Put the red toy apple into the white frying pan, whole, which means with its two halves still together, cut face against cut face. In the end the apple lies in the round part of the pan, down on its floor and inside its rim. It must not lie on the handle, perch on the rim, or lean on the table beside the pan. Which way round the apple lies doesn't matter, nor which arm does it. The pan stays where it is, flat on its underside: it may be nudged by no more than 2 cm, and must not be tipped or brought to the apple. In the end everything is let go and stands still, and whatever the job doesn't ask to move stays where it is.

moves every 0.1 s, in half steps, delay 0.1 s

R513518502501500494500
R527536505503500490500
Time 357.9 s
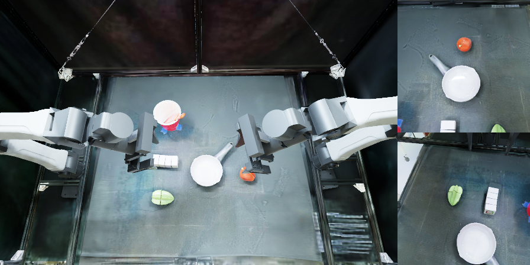C568 R526673297427567486484503599074 L466678304573569497498499400074

R543562508505500482500
R557588511505500476500
R557598511505500471500
R559604512506502470500
R561602513507502468500
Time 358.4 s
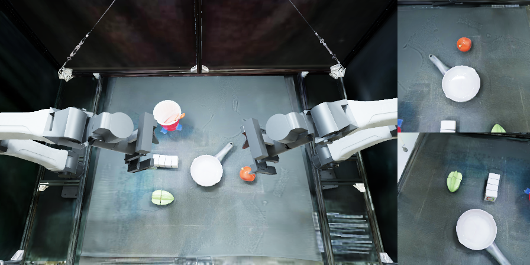C568 R532680298432572487484503599074 L466678304573569497498499400074

R560598515506502470500
R563598514506502470500
R566602515507502468500
R564598515506502470500
R560598515508502471500
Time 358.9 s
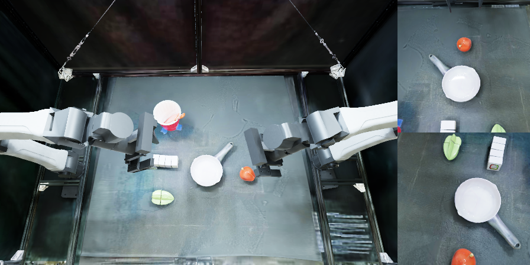C568 R541695300443581489484503599074 L466678304573569497498499400074

R555592515507502472500
R549584514508502475500
R541572512506502479500
R529552510505502485500
R524548510506502488500
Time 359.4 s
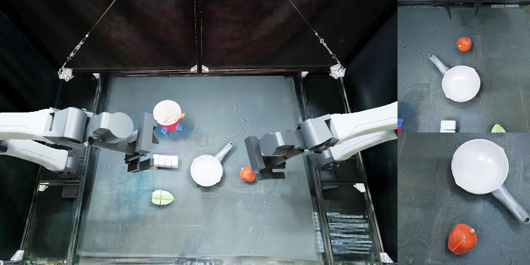C568 R549707301454588490485503599074 L466678304573569497498499400074

R524548510506502488500
R526550511505502487500
R527548509505502485500
R524546510505502487500
R523546507505500487500
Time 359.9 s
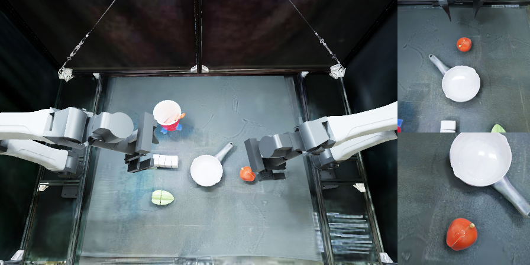C568 R551711301456589491485502599074 L466678304573569497498499400074

R525548508505502485500
R525546508505500485500
R522542509505502487500
R522540509505502487500
R521536508505502487500
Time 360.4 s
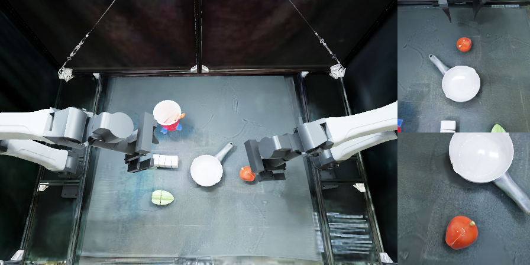C568 R551713302457590491485502599074 L466678304573569497498499400074

R521534508505500487500
R521534508505500487500
R521534508505500487500
R520530505505500489500
R513518505504500493500
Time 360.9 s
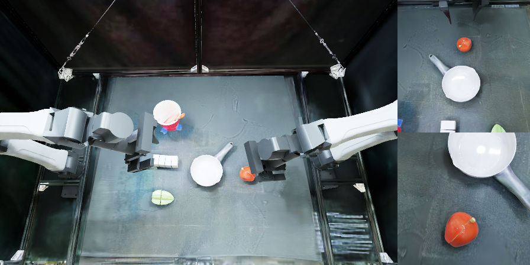C568 R553716302460591492485502599074 L466678304573569497498499400074

R504506504
hold
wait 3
R487506495
R473512491
R454528485
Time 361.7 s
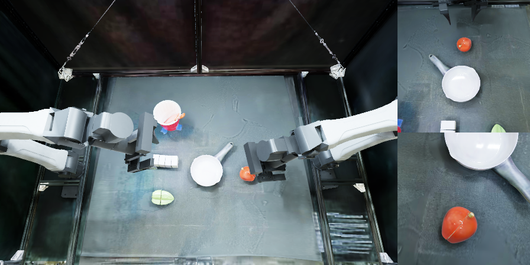C568 R554718302463593494486501599074 L466678304573569497498499400074

R436536481500498504500
R432540479498496508500
R434538480496496512500
R443530485497498514500
R454528485496498512500
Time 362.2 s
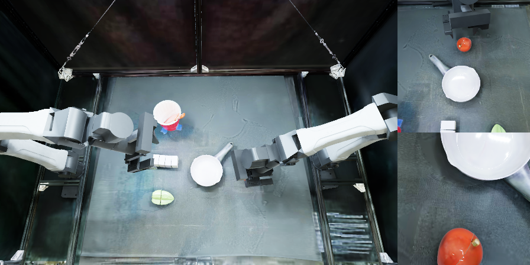C568 R546728301467594494485501599074 L466678304573569497498499400074

R468524488497498510500
R476520490499498506500
R485514490497498505500
R487510491
R491506491
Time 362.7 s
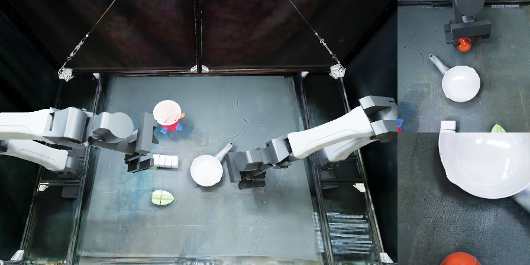C568 R542733300463593494485501599074 L466678304573569497498499400074

R495504493
R496504494
R499504493
R499504493
R501504494
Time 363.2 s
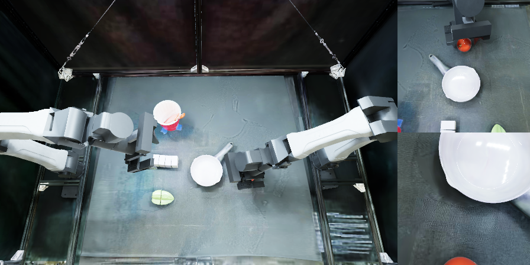C568 R541733300462592494485501599074 L466678304573569497498499400074

R501504494500498500495
R501502494500498500495
R500500496500498500490
R498500499500500500490
R500500500500500500490
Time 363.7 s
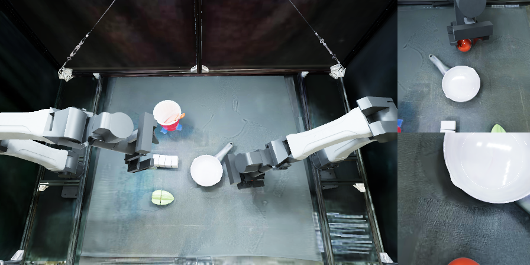C568 R541733299462592493484501599060 L466678304573569497498499400074

R500500500500500500490
R500498500500500500490
R500498500500500500490
R500498500500500500490
R500498500500500500490
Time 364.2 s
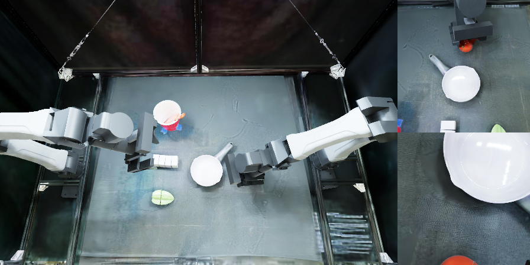C568 R541734299462592493484501599048 L466678304573569497498499400074

R500498500500500500490
R500498500500500500495
R500498500500500500495
R500486500500500500495
R497474501500500500505
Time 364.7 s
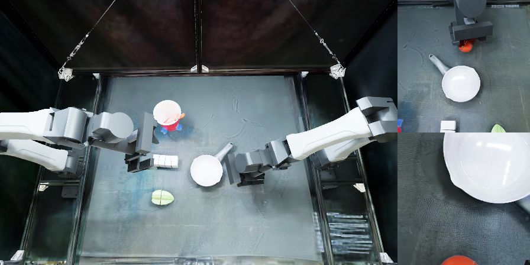C568 R541734299462592493484501599046 L466678304573569497498499400074

R490448502500502500500
R483420503500504500500
R451398504498508504500
R428390509498510504500
R420420511500512500500
R432462515501512494500
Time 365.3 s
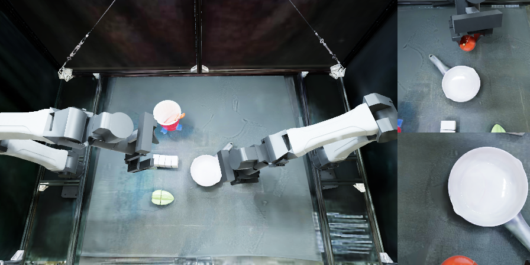C568 R531719298458591493484501599047 L466678304573569497498499400074

R455494518502510487500
R471500517500510487500
R479490514500508491500
R476488512499508497500
R477490511499508497500
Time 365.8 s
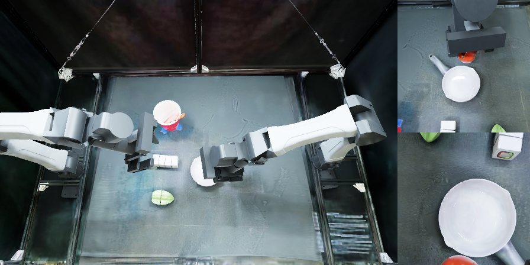C568 R521717299461592495488501599047 L466678304573569497498499400074

R475496510499508497500
R477496511499508497500
R478494512500508500500
R477492511500508500500
R475492510500508500500
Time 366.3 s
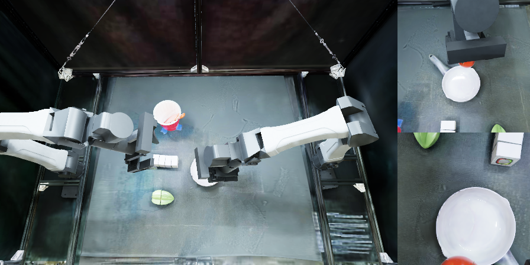C568 R517719299462592495488501599047 L466678304573569497498499400074

R474492512500508500500
R482490513500508500500
R489490512500508500500
R492488512500508500500
R492488512500508500500
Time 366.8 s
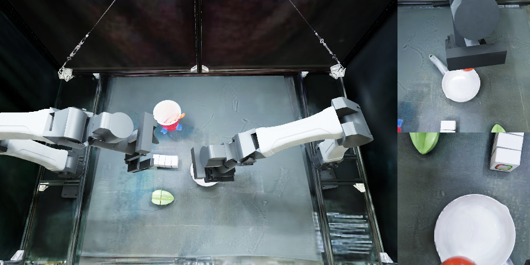C568 R515719299462592495489501599047 L466678304573569497498499400074

R493488510500508500500
R493488510500508500500
R493490510500506500500
R498496508
R503502504
R504502500
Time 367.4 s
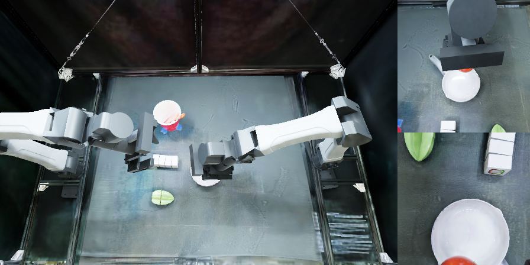C568 R513717301461592496492501600047 L466678304573569497498499400074

R503502499
hold
hold
hold
R484512501
R469524504
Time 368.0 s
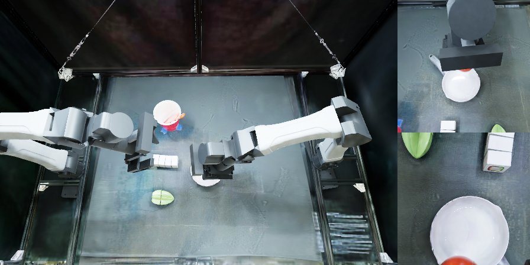C568 R514718301463593496492501600047 L466678304573569497498499400074

R453542508
R442552509500500504500
R442548509498500508500
R444540505498500513500
R452526502497498514500
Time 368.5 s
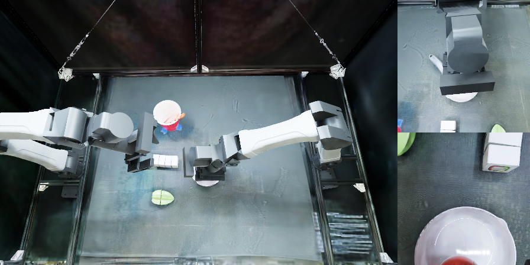C568 R509729302468595498494501600047 L466678304573569497498499400074

R455518500499498515500
R464512500498496513500
R471510499498496513500
R476506499499496511500
R479504498499496511500
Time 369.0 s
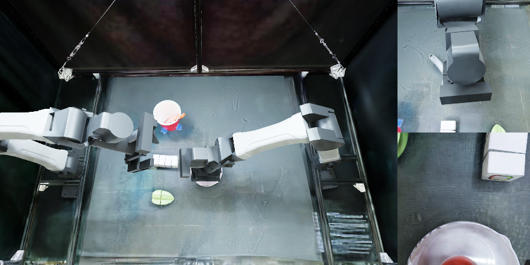C568 R505733302466594498495501600047 L466678304573569497498499400074

R485504499498496508500
R487506500499496506500
R489506499500496504520
R491506500500496504520
R493504501500496504512
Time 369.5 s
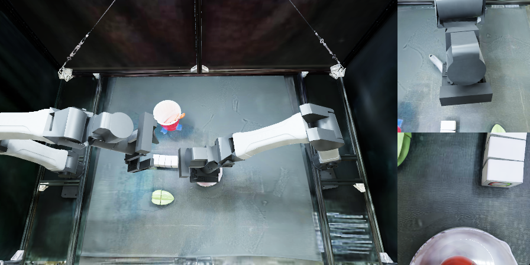C568 R504732302463593497495501600061 L466678304573569497498499400074

R496504500
R502506501
R506506501
R509508500
R513494500
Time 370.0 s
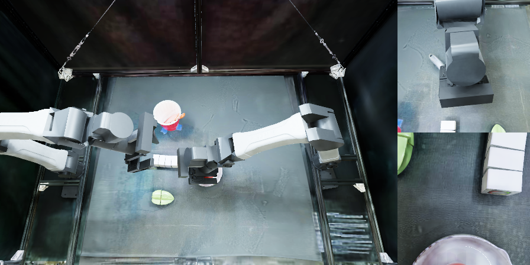C568 R502733303461592497493500600066 L466678304573569497498499400074

R518480500
R530456502
R544432502
R561408504
R570392504
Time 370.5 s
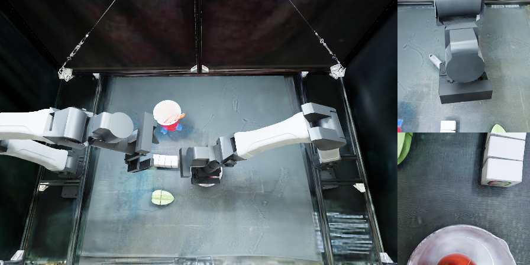C568 R505731303462593497493500600066 L466678304573569497498499400074

R570402504
R570422504
R555454503499500493500
R544476502500500491500
R533484501499500493500
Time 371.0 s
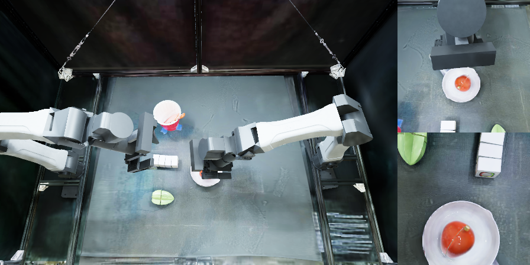C568 R513717304460592497493500600066 L466678304573569497498499400074

R527484500
R522482500
R520480501
R516480499
R512484499
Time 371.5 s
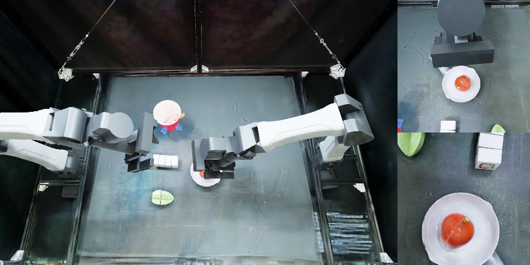C568 R515717304462592497493500600066 L466678304573569497498499400074

R505492498
hold
R499504497
R499504497
hold
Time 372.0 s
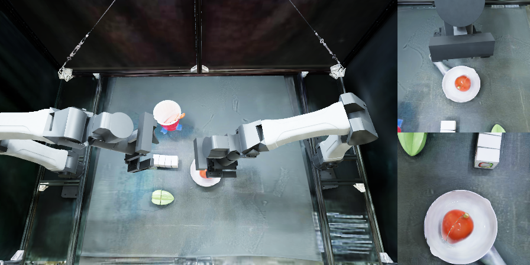C568 R516715304462592497493500600066 L466678304573569497498499400074

hold
hold
hold
hold
hold
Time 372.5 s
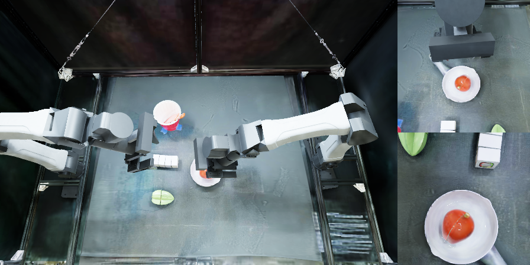C568 R516715304462592497493501600066 L466678304573569497498499400074

hold
hold
hold
hold
hold
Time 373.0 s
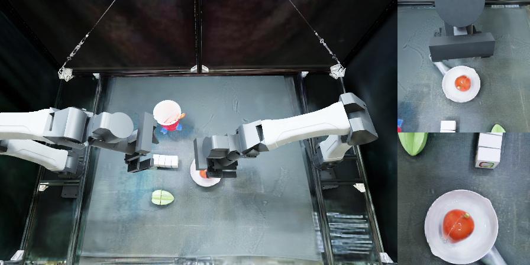C568 R516715304462592497493501600066 L466678304573569497498499400074

done
